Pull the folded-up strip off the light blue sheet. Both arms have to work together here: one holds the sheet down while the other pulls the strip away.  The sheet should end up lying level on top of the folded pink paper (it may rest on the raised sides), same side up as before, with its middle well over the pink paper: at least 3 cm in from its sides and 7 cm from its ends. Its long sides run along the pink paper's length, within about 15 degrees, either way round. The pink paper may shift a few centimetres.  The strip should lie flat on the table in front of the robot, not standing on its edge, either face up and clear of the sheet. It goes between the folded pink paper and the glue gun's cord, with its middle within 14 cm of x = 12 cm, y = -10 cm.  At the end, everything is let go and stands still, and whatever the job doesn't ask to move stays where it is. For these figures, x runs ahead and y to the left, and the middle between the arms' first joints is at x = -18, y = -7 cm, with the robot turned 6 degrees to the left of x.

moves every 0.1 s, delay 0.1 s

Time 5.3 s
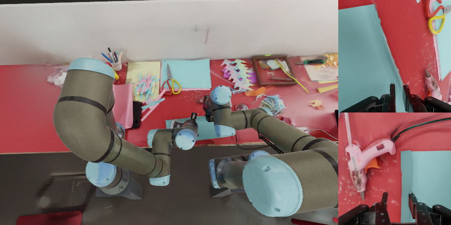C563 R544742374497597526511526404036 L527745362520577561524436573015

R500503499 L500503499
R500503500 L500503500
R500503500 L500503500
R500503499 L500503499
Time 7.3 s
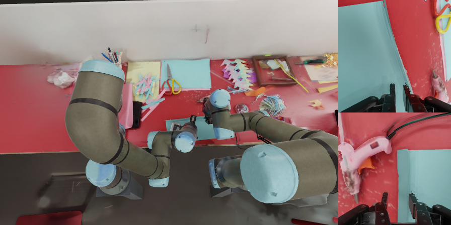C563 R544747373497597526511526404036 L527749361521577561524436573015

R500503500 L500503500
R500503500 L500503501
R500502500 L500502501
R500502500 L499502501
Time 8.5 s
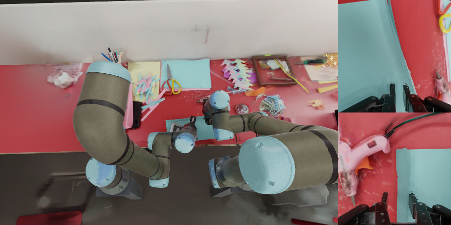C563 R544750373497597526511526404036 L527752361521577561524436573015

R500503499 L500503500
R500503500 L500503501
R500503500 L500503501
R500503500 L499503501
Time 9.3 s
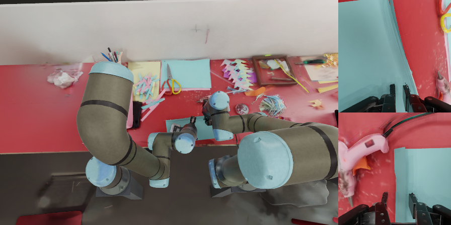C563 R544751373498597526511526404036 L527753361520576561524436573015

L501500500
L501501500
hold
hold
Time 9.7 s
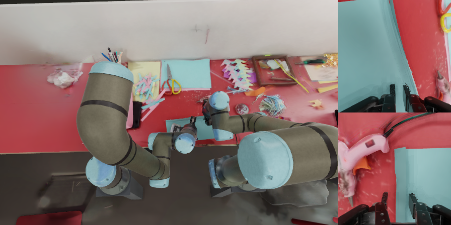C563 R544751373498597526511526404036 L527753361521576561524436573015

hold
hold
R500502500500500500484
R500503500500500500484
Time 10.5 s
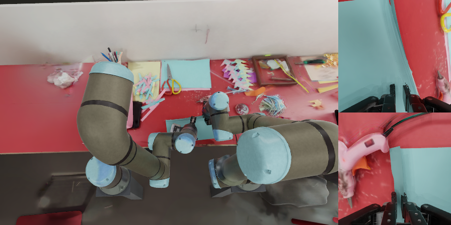C563 R544752373497596526511526404008 L527753361521576561524436573015

R500501499500500500492
hold
R500501498
R500501498
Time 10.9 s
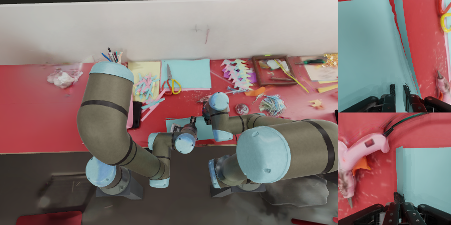C563 R544752373497596527511527404002 L527753361521576561524436573015

hold
hold
hold
hold
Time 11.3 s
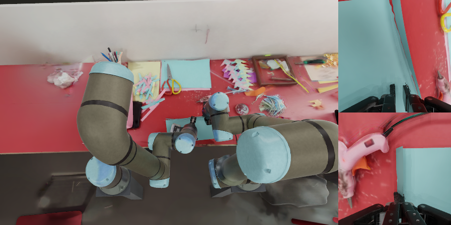C563 R544752373497596527511527404002 L527753361521576561524436573015

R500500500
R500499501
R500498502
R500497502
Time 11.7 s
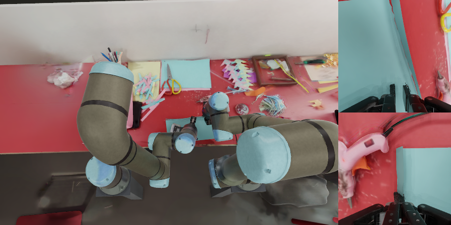C563 R544752373498597526511526404002 L527753361521576561524436573015

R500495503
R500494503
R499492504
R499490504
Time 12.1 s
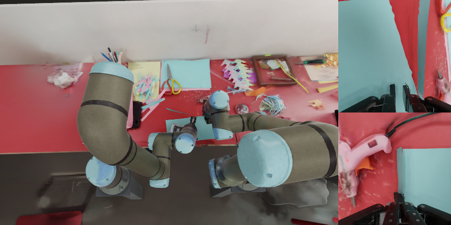C563 R544750374498597526511526404002 L527753361521576561524436573015

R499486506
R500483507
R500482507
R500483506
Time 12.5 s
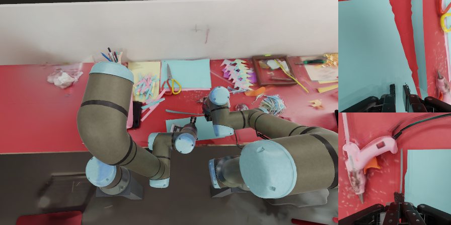C563 R544745376498597526511526404001 L527753361521576561524436573015

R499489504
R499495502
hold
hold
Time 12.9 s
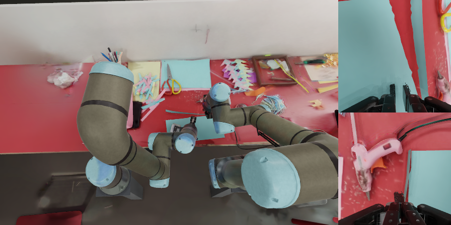C563 R544742377498596526511526404001 L527753361521576561524436573015

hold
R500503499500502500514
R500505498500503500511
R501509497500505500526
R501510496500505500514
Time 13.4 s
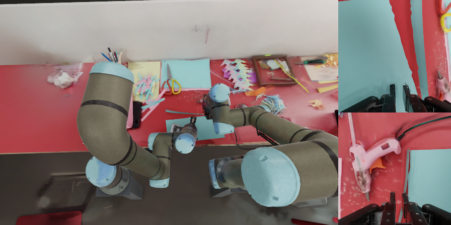C563 R544743377498596526508526404013 L527753361521576561524436573015

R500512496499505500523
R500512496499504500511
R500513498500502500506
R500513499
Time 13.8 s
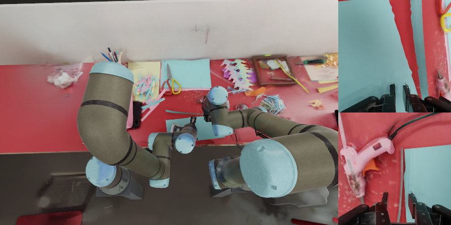C563 R544748376499596526503526404035 L527753361521576561524436573015

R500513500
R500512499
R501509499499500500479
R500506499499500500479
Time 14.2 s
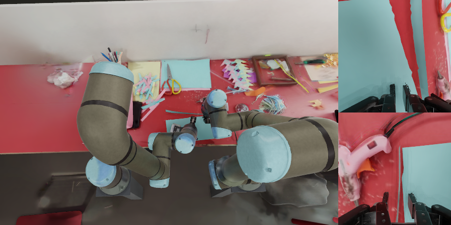C563 R544752376499596526503526404033 L527753361521576561524436573015

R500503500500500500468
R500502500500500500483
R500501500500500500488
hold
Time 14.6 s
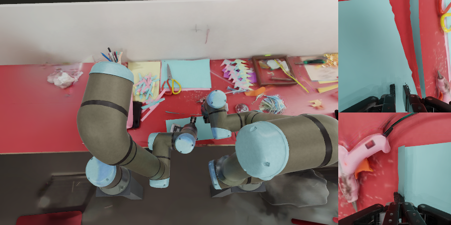C563 R544752376499597526503526404002 L527753361521576561524436573015

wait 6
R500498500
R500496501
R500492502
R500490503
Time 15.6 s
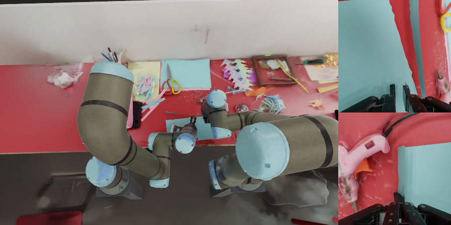C563 R544751376500597526503526403002 L527753361521576561524436573015

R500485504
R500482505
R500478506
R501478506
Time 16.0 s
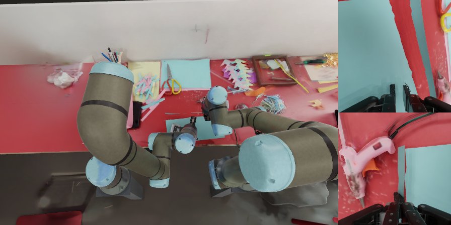C563 R544746377500597525503525403002 L527753361521576561524436573015

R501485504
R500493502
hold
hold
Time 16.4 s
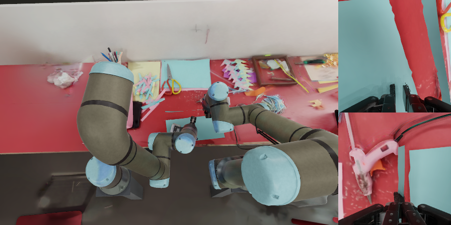C563 R544742378500597526503526403002 L527753361521576561524436573015

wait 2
L497501497
L495501493
L493501489
L492501487
L491501487
L491501487
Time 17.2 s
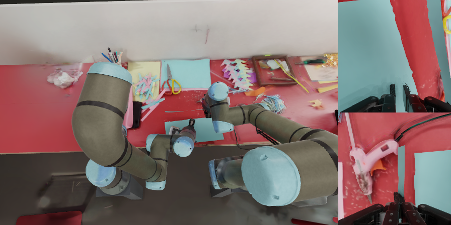C563 R544742378500597526503526403002 L525753357521576561524435573015

L492501487
L492501486
L491501486
L491501487
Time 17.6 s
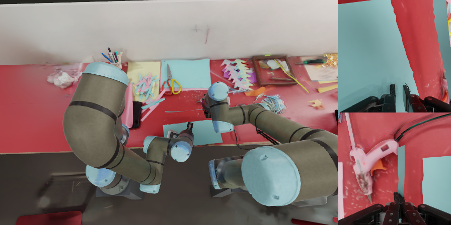C563 R544742378499597526503526403002 L522753352521576561524435573015

L491501487
L491501487
L491502487
L492502487
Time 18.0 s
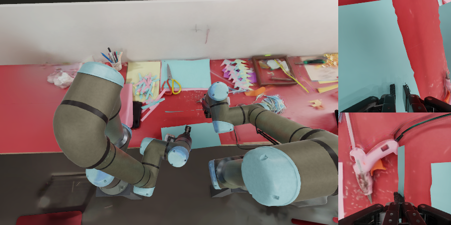C563 R544742378499597526503526403002 L519753347521576561524435573015

L494501492
L494501492
L493501492
L494501491
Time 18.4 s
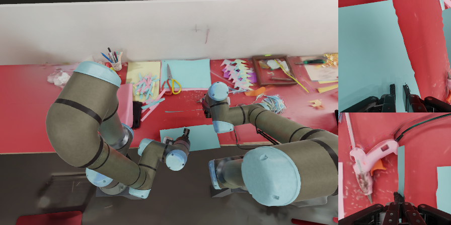C563 R544742378499597526503526403002 L518753344521576561524435573015

L494502492
L495502493
L495501493
L496497493
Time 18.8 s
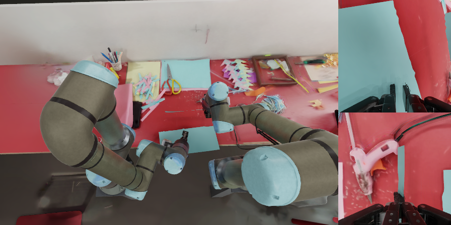C563 R544742378499597526503526403002 L516753341521576561524435572015

L497492492
L499487489
L501485487
L501490491
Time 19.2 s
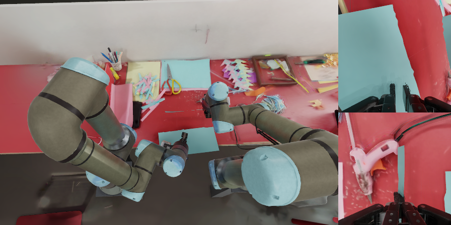C563 R544742378499597526503526403002 L515749338520576561524436573015

L501496497
L501501501
L501501501
L500500500
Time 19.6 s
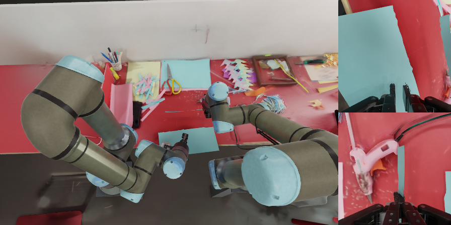C563 R544742378499597526503526403002 L516748337520577561524436573015

L500500500
hold
hold
hold
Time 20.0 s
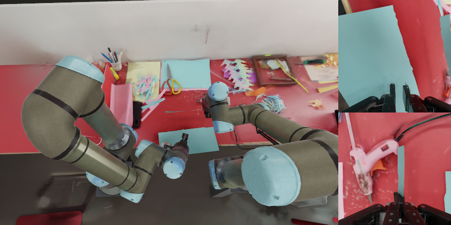C563 R544742378499597526503526403002 L516748337520577561524436573015

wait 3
R498502498502499500499 L501500496503498500500
R495504497504499500499 L503500493506495499500
R492507493506499500499 L505500488510493499500
R491508492507499500499 L505500487511492498500
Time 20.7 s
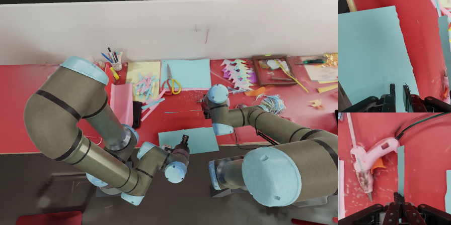C563 R542743377499595530504530405002 L516748335518572567520431569015

R491509491507498500499 L505500485511492498500
R491508492507498500499 L505500485511492498500
R491508492507498500499 L505500485511492499500
R491508492507498500499 L505500486511492499500
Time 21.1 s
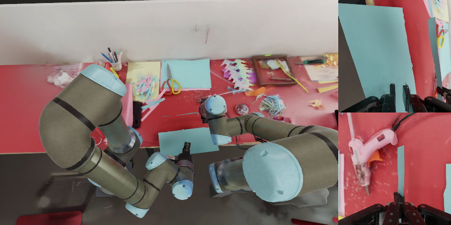C563 R538745374497591541506541409002 L518748329510560579511420559015

R491509492507498500499 L505500486511492498500
R491509492506499500499 L505500486511492498500
R493509492504499500499 L505500485511492498500
R494509493 L504500485511491499500
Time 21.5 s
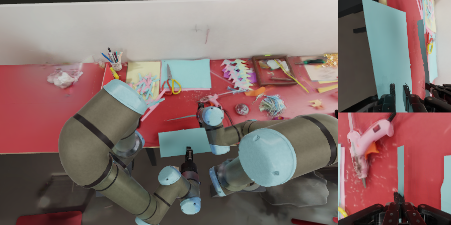C563 R535748372496588547507547412002 L520748324503548588504412548015

R495509494 L504500485511491499500
R495509495 L504500485511491499500
R498505496500500500514 L503502487509494499506
R500502498500500500513 L503505489508495499506
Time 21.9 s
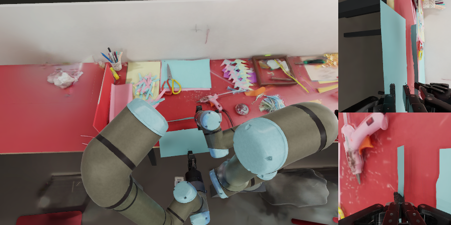C563 R533751370496588547508547412002 L522748319494537593499407537015

R501499499500500500525 L501510493504498499519
R500498500500500499513 L501513494502499500513
R500493499499500499515 L499515498500500500521
R500489500500500500505 L500514500500500500510
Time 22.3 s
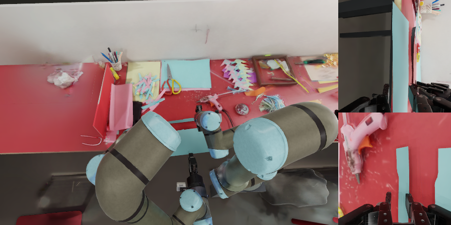C563 R533750370497588547508547412027 L522752317493534594498406534034

R501490500 L500509501500500500508
R501492500500500500505 L499506505
R501492499 L499504507
R500490500 L499505508
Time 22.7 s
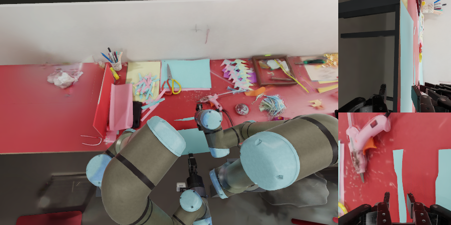C563 R534745370496588547508547412035 L522756319493534594498406534043

R500491499 L499503507
R500491499 L499502507
R500491500 L499501507
R501493500 L500501506
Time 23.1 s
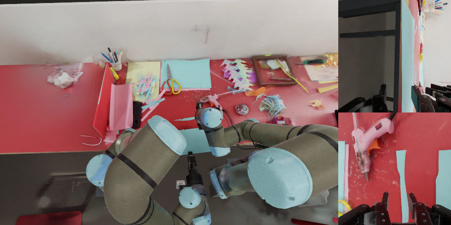C563 R533742370496588547508547412035 L522756321493534594498406534043

R502491500500500500508 L499497508
R503487501500500500508 L499494510
R504485503500500500511 L499491512
R506486503 L499491513
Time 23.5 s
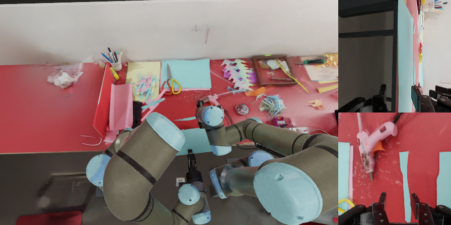C563 R535737371496588547507547412044 L522754325493534594498406534043

R504492502 L499494508
R502496501 L499497504
hold
hold
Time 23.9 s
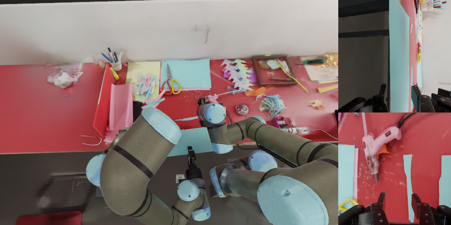C563 R535736371496588547507547412046 L521753326493534594498406534043

hold
R504498502500500500540 L500499500500500500481
R508494504500500500540 L500498500500500500481
R512491506500500500540 L500498500500500500465
R512491507500500500529 L500498500500500500481
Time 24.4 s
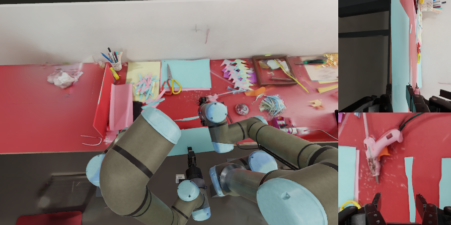C563 R538734372496588547507547412072 L521753327493534594498406534023

R512491507500500500517 L500497500500500500477
R511491507 L500495501500500500492
R511491506 L500493501500500500493
R511491507 L500492501500500500494
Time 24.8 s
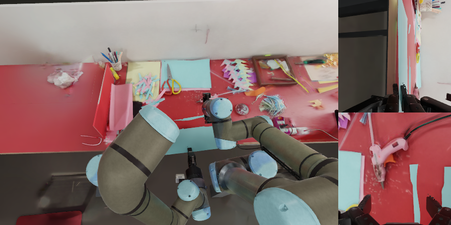C563 R542731375496588547507547412088 L521751327493534594498406534006

R512491507 L500489501500500500495
R512491507 L500487502
R513491507 L499484502
R514489508 L497482502
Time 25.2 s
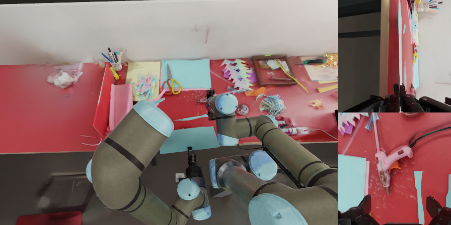C563 R546727378496588547507547412088 L521747327493534594498406534002

R523482513 L493469504
R531475518 L489458506
R539470522 L482452511500498499500
R540469523 L476454515500497500498
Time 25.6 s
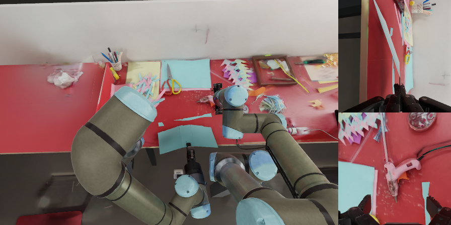C563 R556719384496588547507547412088 L517733330493534594498406534002

R543467524 L466459523500494500498
R544466525 L460463528499493500498
R546465526 L456466531500492499498
R545465526 L456466531500493500498
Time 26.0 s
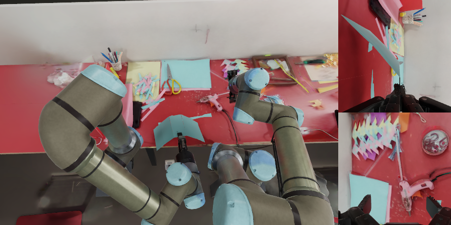C563 R572707393496588547507547412088 L504719339485534593495406534002

R544466525 L458468530500493500498
R542468524 L459469529500493500498
R532476519 L469477522500495500498
R523484513 L478483516500497500498
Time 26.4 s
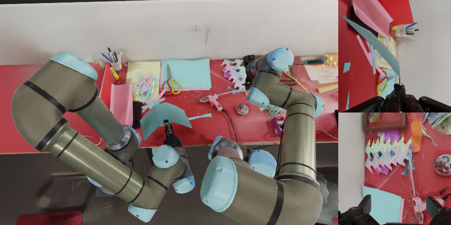C563 R587695402496588547507547412088 L489707349478534591492406533002

R510493506 L490493507
R504497502 L496497503
hold
hold
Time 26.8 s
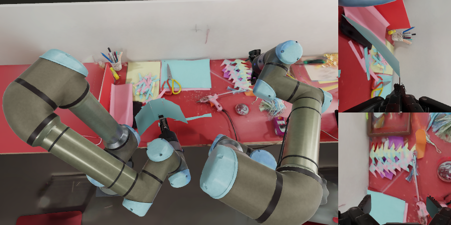C563 R590693404496588547507547412088 L486705351477534591492406533002

hold
L499500501500498500498
L496499505500494500498
L491499511500489500498
L486498517500483500498
L482499523500478500498
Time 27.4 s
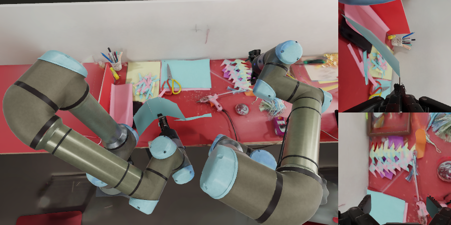C563 R590693404496588547507547412088 L483705354466534588488406532002

L479500528500474500498
L475502532500471500498
L472504535500468499498
L468507538500466499498
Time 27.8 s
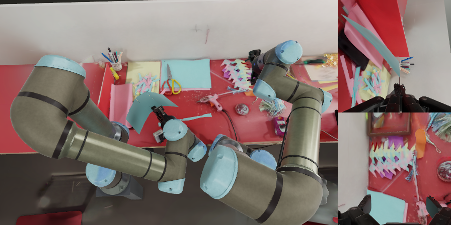C563 R590693404496588547507547412088 L475705365437534570477406525002

L464510540500466500498
L460513541500466500498
L458516540500467500498
L456518538500468500498
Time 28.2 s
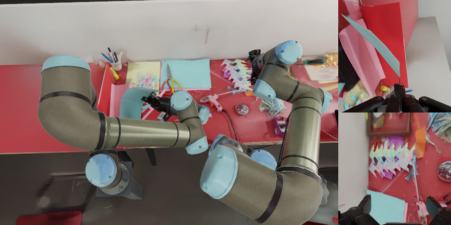C563 R590693404496588547507547412088 L460710380414534537468406513002

L456518534500471500498
L458517529500475500498
L463515523500479500498
L471512516500484500498
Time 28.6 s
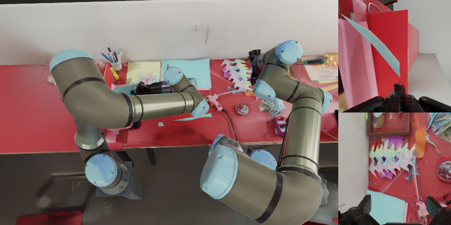C563 R590693404496588547507547412088 L443717391406534504466406501002

L482508510500490500498
L492504504500496500498
L498501501
hold
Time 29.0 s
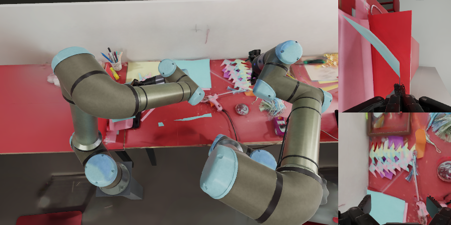C563 R590693404496588547507547412088 L440718393406534498466406499002

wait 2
L500504500
L500508500
L500513500
L500515500
L500516500
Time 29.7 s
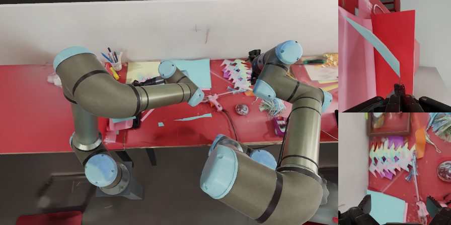C563 R590693404496588547507547412088 L440722393406534498466406499002

L500516501
L499515500
L499515500
L499515500
